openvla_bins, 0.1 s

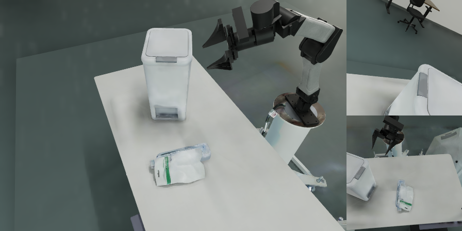R 113 -191 787, -94 21 26, -15 -96 24, 74. Camera 842, 0 -68 -73

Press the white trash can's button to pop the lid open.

127 129 129 129 128 128 255
